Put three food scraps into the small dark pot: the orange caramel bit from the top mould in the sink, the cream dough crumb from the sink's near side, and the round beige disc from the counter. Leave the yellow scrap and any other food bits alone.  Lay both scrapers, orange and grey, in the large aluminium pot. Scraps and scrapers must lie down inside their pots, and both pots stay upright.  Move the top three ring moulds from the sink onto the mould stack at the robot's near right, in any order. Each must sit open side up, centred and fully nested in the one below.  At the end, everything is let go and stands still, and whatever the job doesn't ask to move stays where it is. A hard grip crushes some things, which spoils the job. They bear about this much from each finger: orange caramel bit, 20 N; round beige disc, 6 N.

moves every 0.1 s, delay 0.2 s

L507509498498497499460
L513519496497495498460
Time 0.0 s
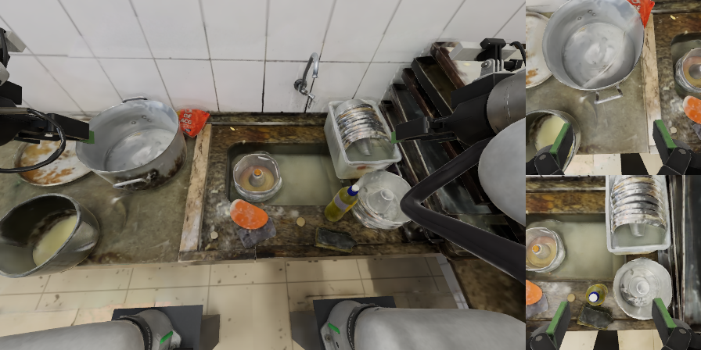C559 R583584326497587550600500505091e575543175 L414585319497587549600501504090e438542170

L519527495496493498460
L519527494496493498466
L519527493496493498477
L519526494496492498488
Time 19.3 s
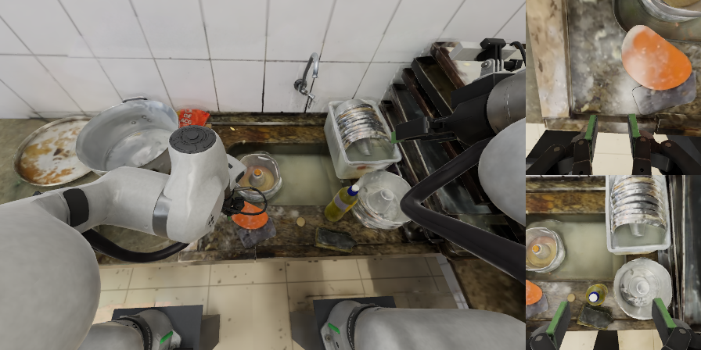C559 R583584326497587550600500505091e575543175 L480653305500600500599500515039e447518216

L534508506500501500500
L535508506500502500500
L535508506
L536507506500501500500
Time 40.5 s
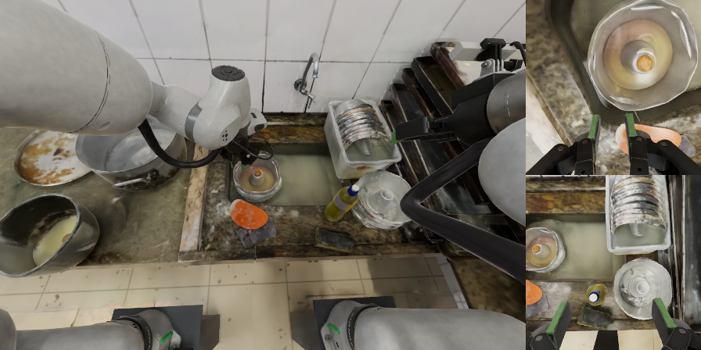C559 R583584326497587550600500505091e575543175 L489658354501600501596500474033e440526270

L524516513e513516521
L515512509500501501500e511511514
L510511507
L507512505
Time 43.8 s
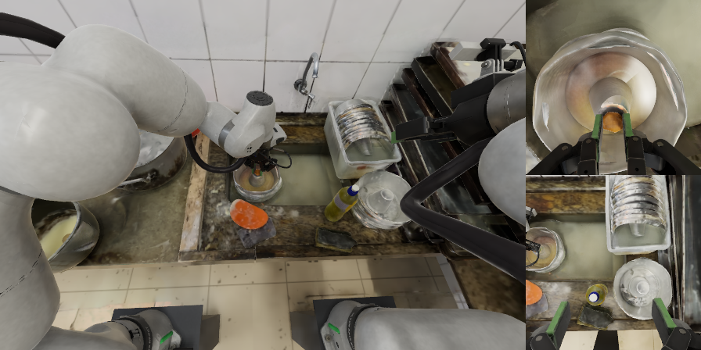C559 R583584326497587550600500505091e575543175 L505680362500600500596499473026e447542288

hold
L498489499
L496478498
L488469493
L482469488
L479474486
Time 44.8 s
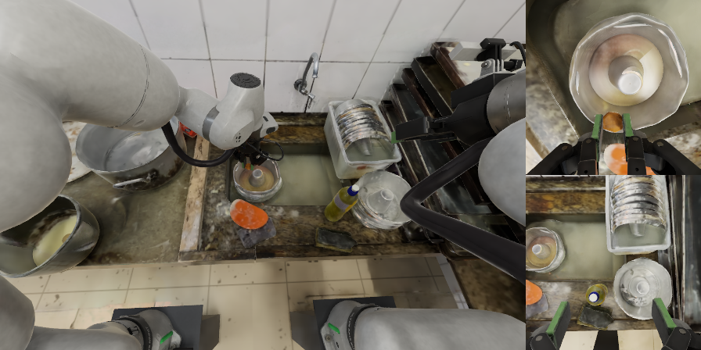C559 R583584326497587550600500505091e575543175 L495663358500600500596500473026e442530276

L480477485
L480477485
L479476486
L479476486
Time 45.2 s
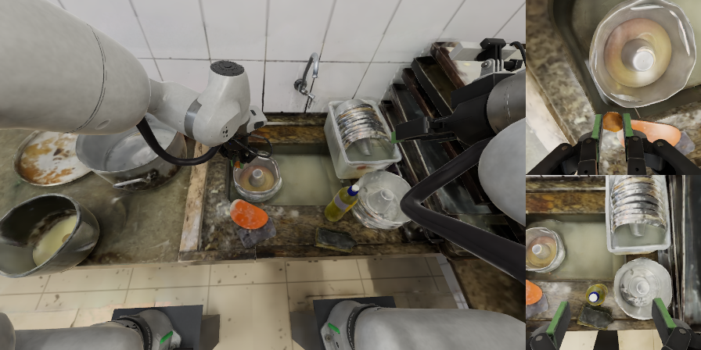C559 R583584326497587550600500505091e575543175 L486654353500600500596500473026e440524265

L480477486
L480477486
L479477486
L479477486
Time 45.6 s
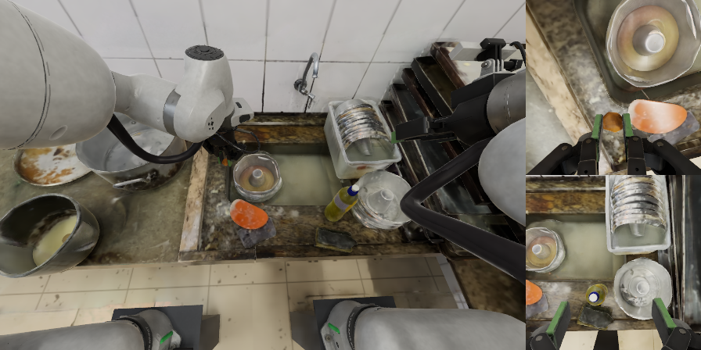C559 R583584326497587550600500505091e575543175 L477644349500600500596500473026e440519253

L479478486
L488487491
L496497495
L502503498
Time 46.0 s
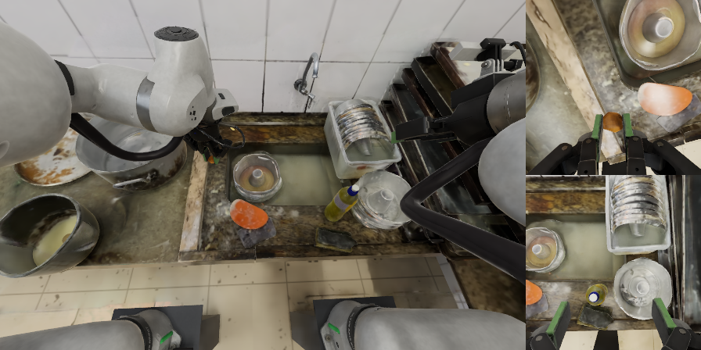C559 R583584326497587550600500505091e575543175 L469635344500600500596500473026e440517242

L501502499
hold
hold
hold
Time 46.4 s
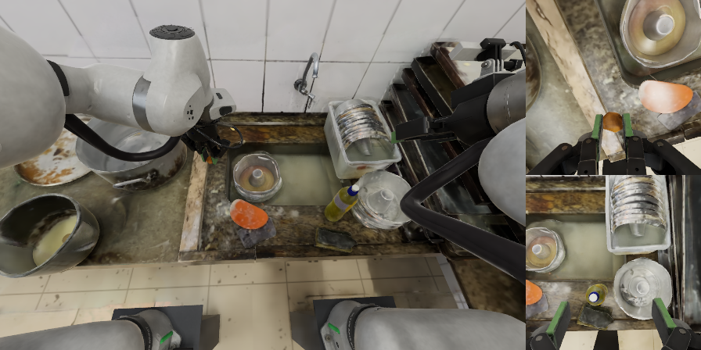C559 R583584326497587550600500505091e575543175 L469635344500600500596499473026e440516240

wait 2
L489499494500499500500
L479500489500497500500
L471499484500496500500
L471500484500496500500
L471500484501495500500
L470500484501495500500
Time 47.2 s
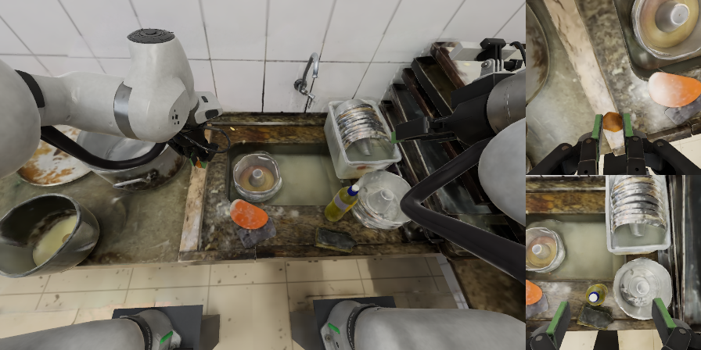C559 R583584326497587550600500505091e575543175 L460635339500600500597500477026e440516234

L471500484500496500500
L470500484500496499500
L470500485500495499500
L470499484500495500500
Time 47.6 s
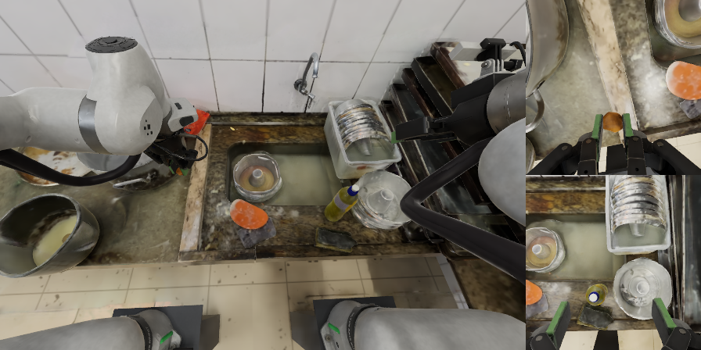C559 R583584326497587550600500505091e575543175 L447635333500600500599500484026e441516226

L471500484500496500500
L470500484500496500500
L469500484500496500500
L470499484500496501500
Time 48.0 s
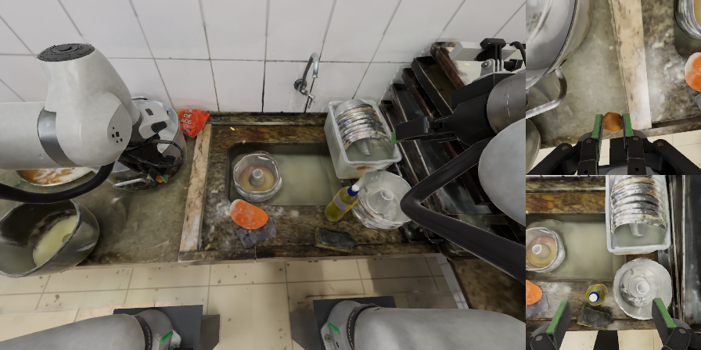C559 R583584326497587550600500505091e575543175 L434635326501600500600499492026e441517219

L470499484500496501500
L470500483500496500500
L470500483500496500500
L469500484500496500500
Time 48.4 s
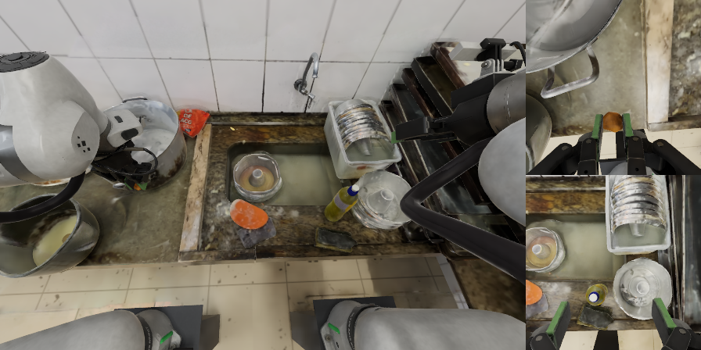C559 R583584326497587550600500505091e575543175 L422634320500600500600500499026e442518214

L469499484500495500500
L470500484500495500500
L470500484500496501500
L470500484500496500500
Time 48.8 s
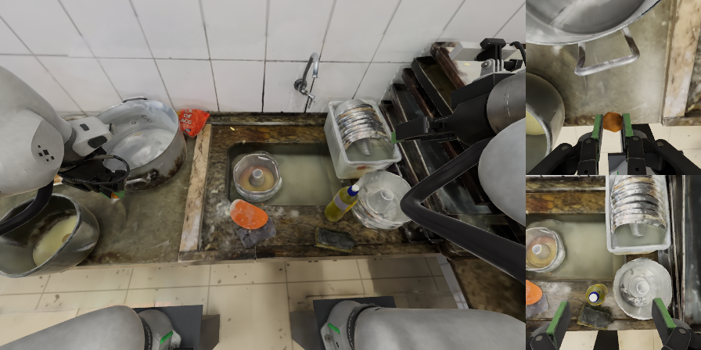C559 R583584326497587550600500505091e575543175 L409634313501600501600499506026e443519210

L469499484500496500500
L469499484499496500500
L470500484499496501500
L470500484500496500500
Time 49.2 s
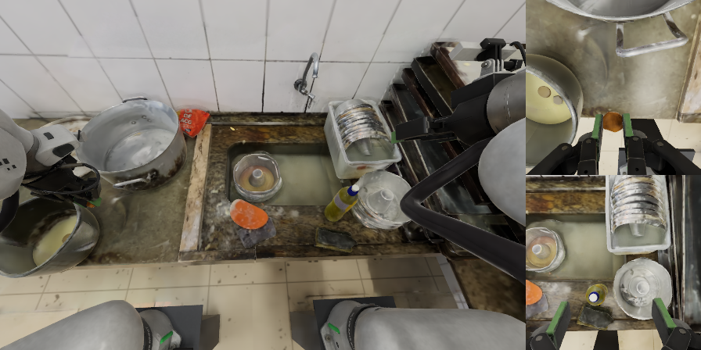C559 R583584326497587550600500505091e575543175 L396634307501600501599499513026e444519209

L469500484500496500500
L469500485500495500500
L469500486500495500500
L468501486500496500500
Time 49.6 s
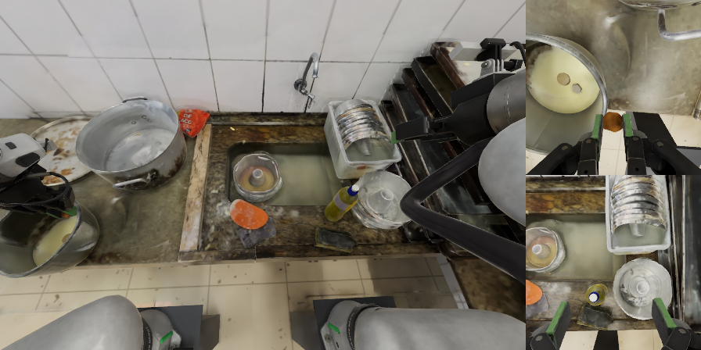C559 R583584326497587550600500505091e575543175 L383634300500600501598499520026e444519209

L468504485500496500500
L469506485499495500500
L471512487499494501500
L472516488500494501500
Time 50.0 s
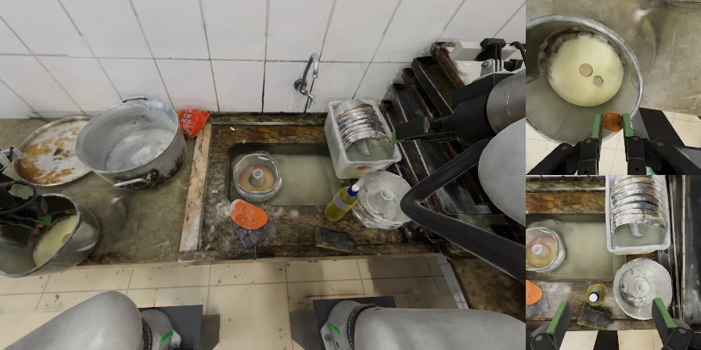C559 R583584326497587550600500505091e575543175 L371635293501600501596499527026e442518213

L477524490500497500500
L480527490
L486531494
L489532496
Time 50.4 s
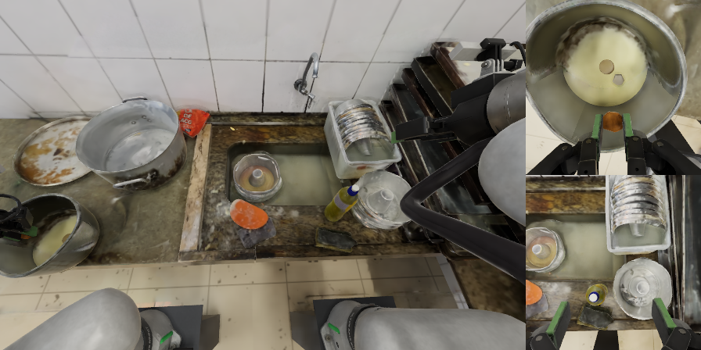C559 R583584326497587550600500505091e575543175 L361643288501600501594499533026e436516219

L494535498
L496535500
L499534502
L499529502
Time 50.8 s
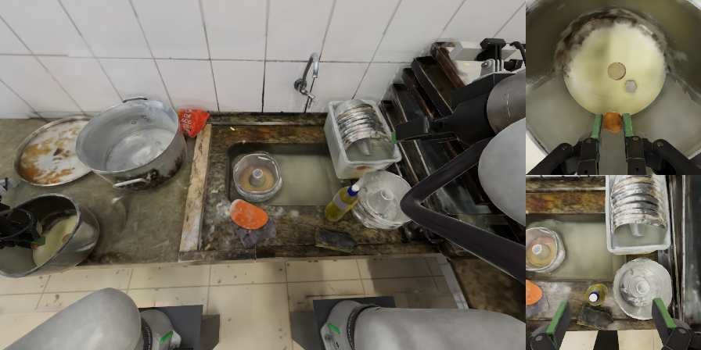C559 R583584326497587550600500505091e575543175 L357656286501600500594499533026e427516229

L499521501
L499516500
L499515500
L499515501
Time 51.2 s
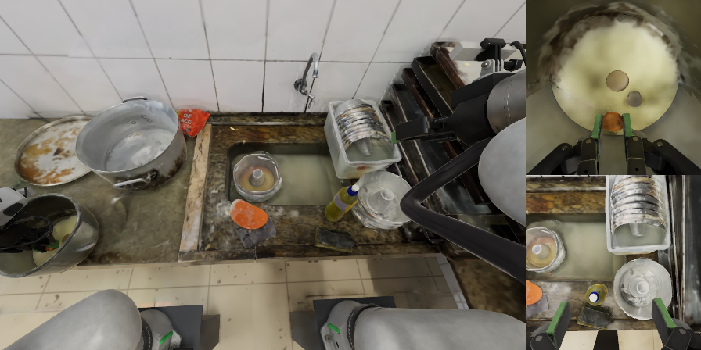C559 R583584326497587550600500505091e575543175 L357667287501600500594499533026e419517239

L499513501
L499508501
L499507501
L499508501
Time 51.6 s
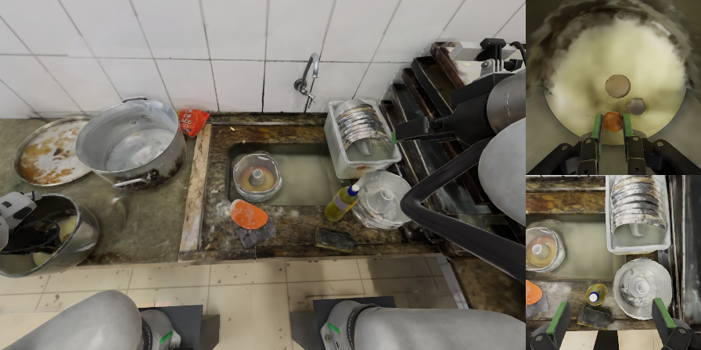C559 R583584326497587550600500505091e575543175 L357672287501600500594499533026e415518244

L499509501
L498508501
L498505502
L499503502
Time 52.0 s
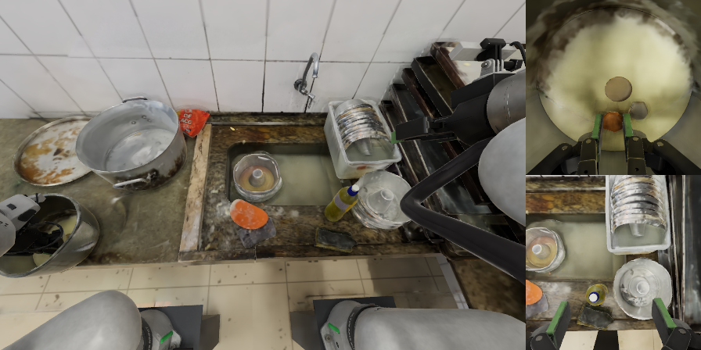C559 R583584326497587550600500505091e575543175 L357675286501600500594499533026e414519246

hold
hold
hold
L499501500500500501517
L499500500500500500517
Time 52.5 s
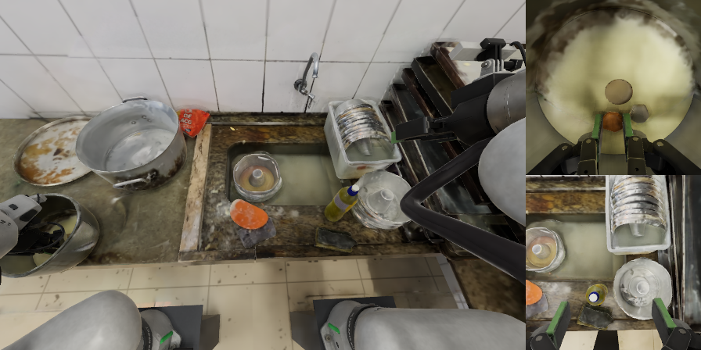C559 R583584326497587550600500505091e575543175 L357676287501600500594499533026e413520247

L500493500500499500514
L500485500
L500470500
L501461498
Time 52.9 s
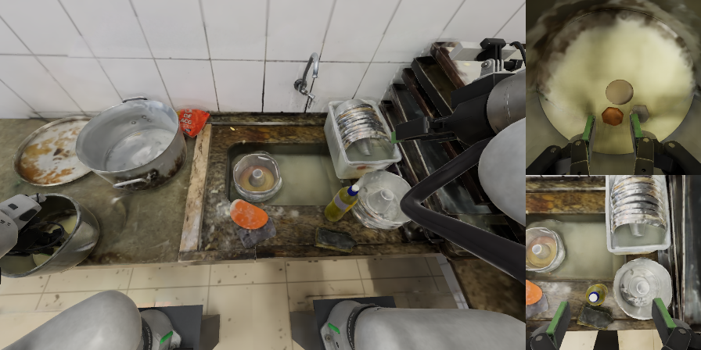C559 R583584326497587550600500505091e575543175 L357675287500600501594500534043e414519245

L504451498
L507447499
L514446502499496500500
L520448503499491500500
